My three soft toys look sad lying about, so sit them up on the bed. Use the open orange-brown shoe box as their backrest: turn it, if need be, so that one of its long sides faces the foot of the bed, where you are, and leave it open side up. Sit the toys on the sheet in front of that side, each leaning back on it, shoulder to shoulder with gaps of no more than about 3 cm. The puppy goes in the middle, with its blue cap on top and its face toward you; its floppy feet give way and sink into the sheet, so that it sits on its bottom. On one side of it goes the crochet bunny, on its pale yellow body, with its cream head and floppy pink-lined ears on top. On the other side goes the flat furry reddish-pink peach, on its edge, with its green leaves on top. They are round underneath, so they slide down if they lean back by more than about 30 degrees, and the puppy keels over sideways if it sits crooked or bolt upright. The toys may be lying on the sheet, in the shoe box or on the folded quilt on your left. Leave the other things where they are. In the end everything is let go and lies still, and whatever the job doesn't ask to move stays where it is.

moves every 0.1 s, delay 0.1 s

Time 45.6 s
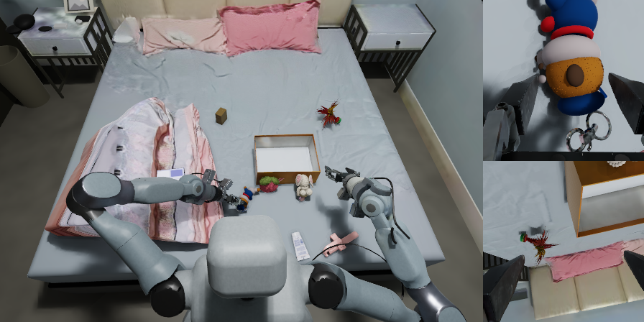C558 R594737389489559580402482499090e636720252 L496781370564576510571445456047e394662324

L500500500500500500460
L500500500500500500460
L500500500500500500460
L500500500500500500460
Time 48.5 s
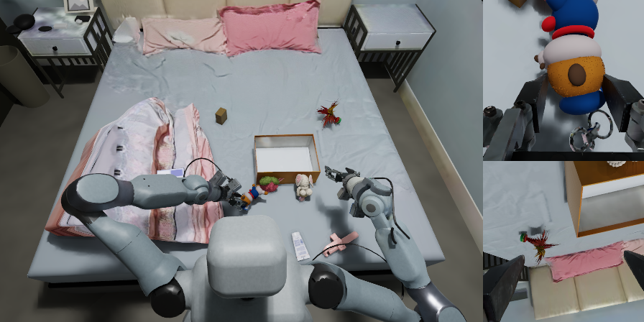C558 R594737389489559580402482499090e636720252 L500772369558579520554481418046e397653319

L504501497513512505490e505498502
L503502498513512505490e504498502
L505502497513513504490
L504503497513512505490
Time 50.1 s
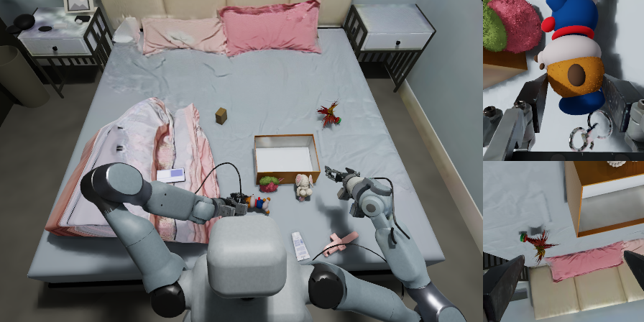C558 R594737389489559580402482499090e636720252 L503776368556572542484559421046e413647325

L500509498511511504490
L500510497506506502490
L499511497
L501507498
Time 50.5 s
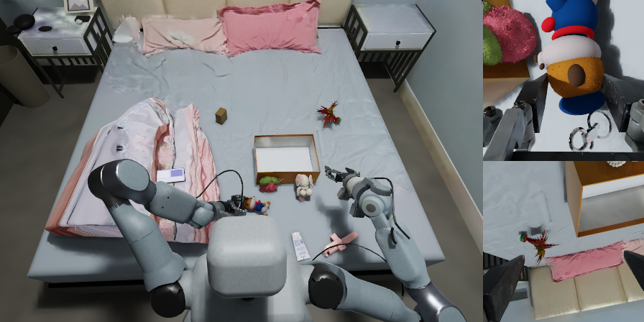C558 R594737389489559580402482499090e636720252 L503779367558569544473567431046e415648329

L501504499
hold
L500501500500501501517
L500501500500501501517
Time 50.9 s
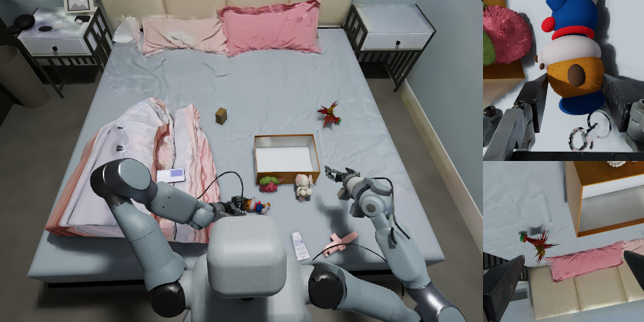C558 R594737389489559580402482499090e636720252 L503780367558569543473566430047e416650330

L501500501500501500515e497502500
L501500501500500500505
hold
hold
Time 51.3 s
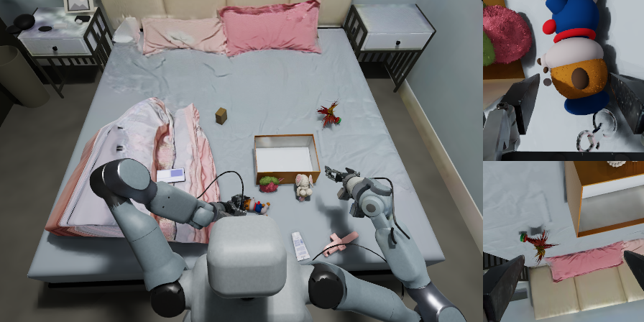C558 R594737389489559580402482499090e636720252 L503780367558569543472566431062e415650330

hold
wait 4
L496496498
L494493496
L490487492497500500516
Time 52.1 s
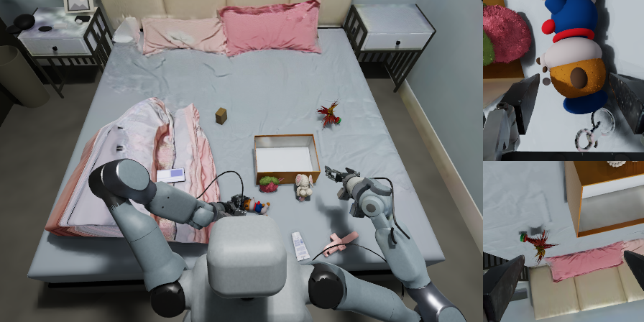C558 R594737389489559580402482499090e636720252 L503780367557570543472566430062e414649328

L486483489494500501516
L488483495489499502512
L492487498485499503500
L495486506485499503500
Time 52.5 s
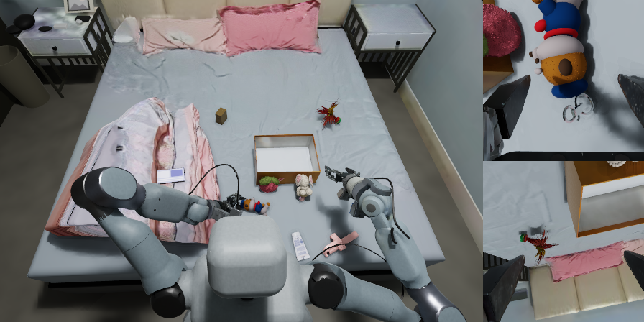C558 R594737389489559580402482499090e636720252 L498776361555577532471554421078e411642319

L496486509485499503500
L498488512485499504500
L500490514485499504500
L502492514485499503500
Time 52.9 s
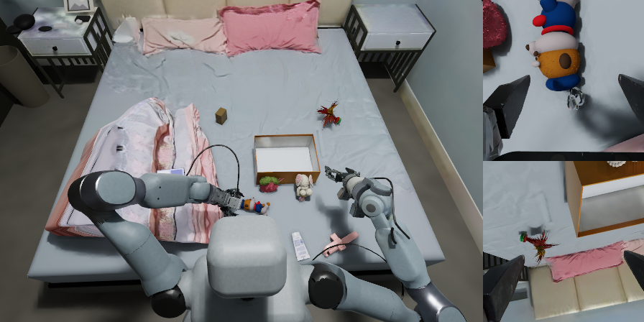C558 R594737389489559580402482499090e636720252 L496772362550585512470530410078e413639316

L502494514484498503500
L502495514484498503500
L502495515484499504500e508516524
L502496515484499504500e507520527
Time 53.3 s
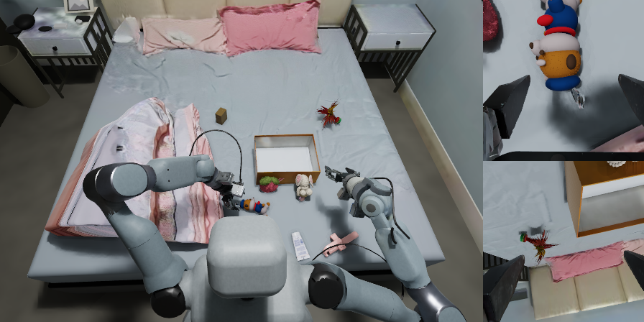C558 R594737389489559580402482499090e636720252 L497770365546588490471505405078e419642323

L504496516484498503500
L504497515484498503500
L503498515486498503500
L502499513491499502500e501521518
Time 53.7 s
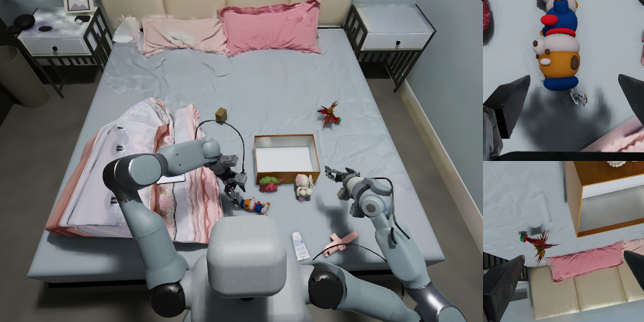C558 R594737389489559580402482499090e636720252 L498768368542585469473479406078e423649333

L502499511494499501500e496521515
L503497509493499501500
L502497510492499502500
L503498511492499502500
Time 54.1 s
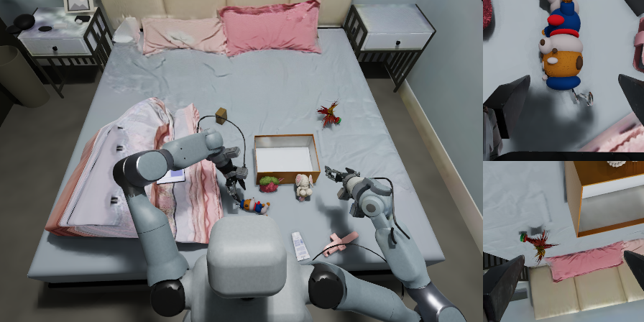C558 R594737389489559580402482499090e636720252 L498768371540582459474467409078e425657339

L501500508496499501500e500515510
L501501505e494509504
L500499502
hold
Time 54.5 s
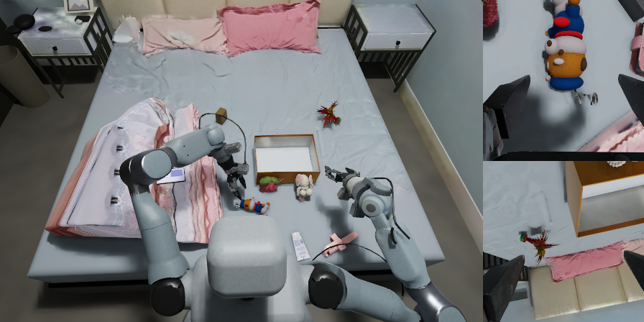C558 R594737389489559580402482499090e636720252 L499767373540580455476461411078e426661343

hold
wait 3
L505511496500499501500
L511523492500498503500
L515530483498499503500
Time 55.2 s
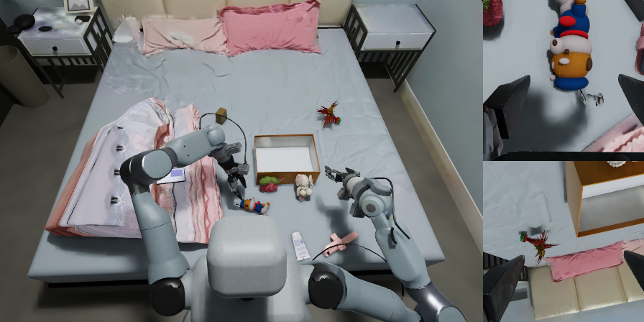C558 R594737389489559580402482499090e636720252 L500770374540581456477462410078e426662343

L514529480498499501500e496518509
L510521485e489518506
L508514488
L509513490
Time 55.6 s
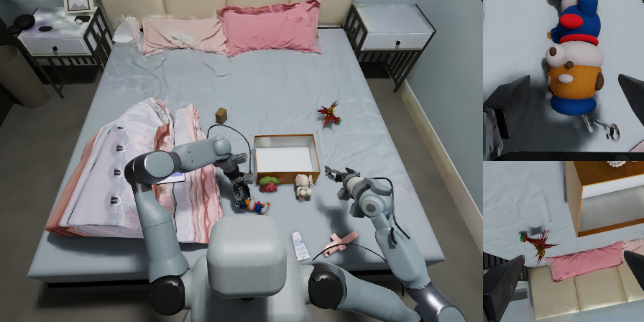C558 R594737389489559580402482499090e636720252 L504780368539581456480461410078e426667346

L505509493
L502504494e496506502
L501500498500500501460e495504500
L501500498500500500460
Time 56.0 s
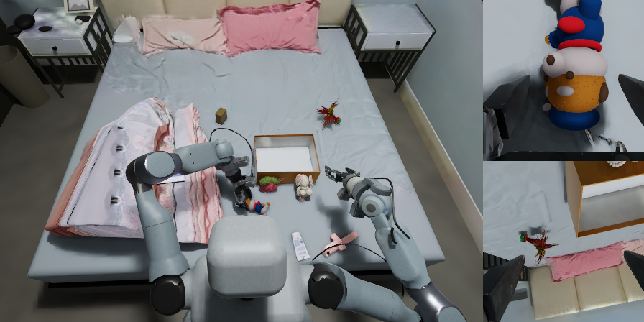C558 R594737389489559580402482499090e636720252 L506783367538581456480461410073e425670347

L501500498500500500460
L500501499500500500460
L500500499500500500460
L500500499500500500460
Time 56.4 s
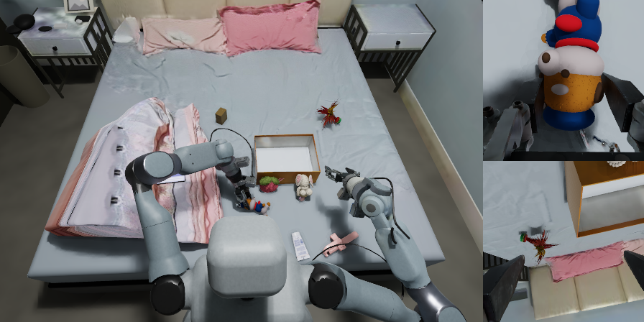C558 R594737389489559580402482499090e636720252 L506783366538581456480461410048e425670347

L500500500500500500460
L500498500
L500495500
L500490500
L501486501e492500497
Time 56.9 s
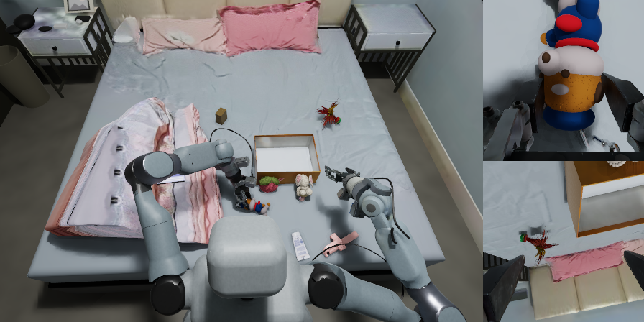C558 R594737389489559580402482499090e636720252 L506782366538581456480460410048e424670347

L501480501e490498496
L502477500
L501485500
L501494501
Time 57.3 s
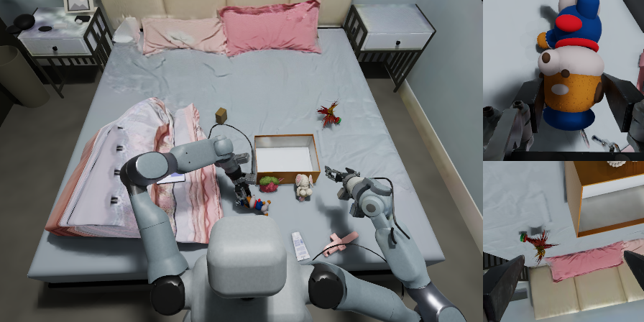C558 R594737389489559580402482499090e636720252 L506775366538581456480461410048e422668345

hold
hold
L503492501502502500490
L506484502503504500490
L513483504509508500490
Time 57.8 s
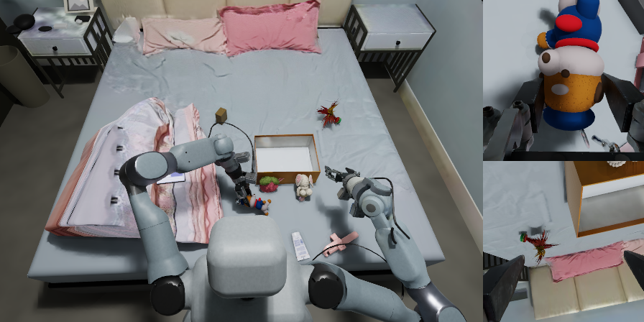C558 R594737389489559580402482499090e636720252 L506773366538581456478461410048e422666344

L516488507513512500490
L517491504514514499490e508493499
L516494505514514499490e504497499
L516494503513513499490
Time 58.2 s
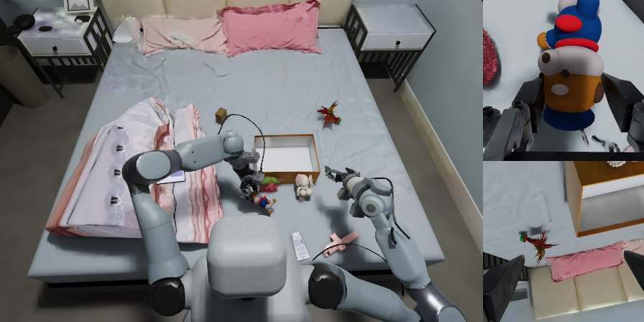C558 R594737389489559580402482499090e636720252 L512768368531589465464477410048e426661343

L515494503513514500490
L513495503514514500490
L513496504514514499490e502497498
L512496502513514500490e500500500
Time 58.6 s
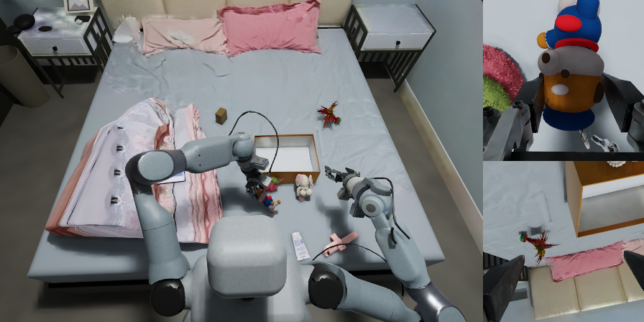C558 R594737389489559580402482499090e636720252 L517767370525594478447495416048e430658342

L514496501513513499490
L514497501513514499490
L512496501513514500490
L512496503514514500490e501498499
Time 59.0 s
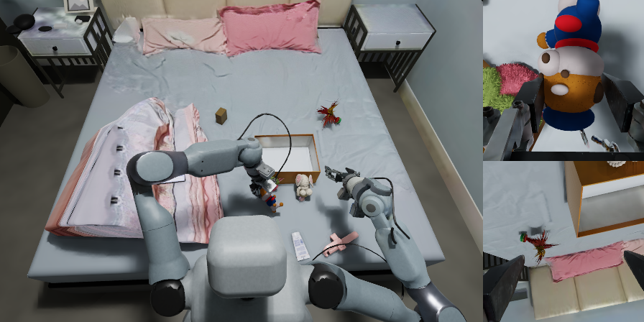C558 R594737389489559580402482499090e636720252 L522766372523597492432510428048e430657341

L512496502514514500490e499501500
L513497500512513499490
L512498500513513500490
L512497502514514500490
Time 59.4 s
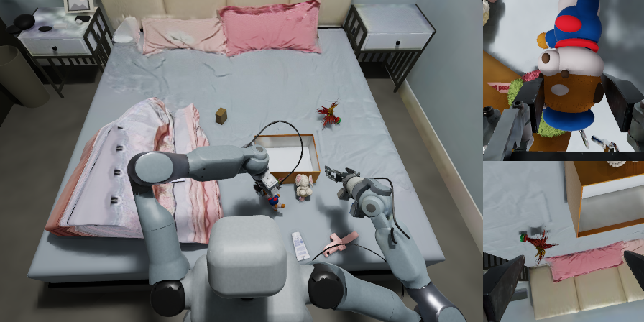C558 R594737389489559580402482499090e636720252 L526765374523597507420523445048e431655340

L512496501513514500490e499501500
L511497501513514500490e497504502
L513498500512514499490
L512498500513514500490
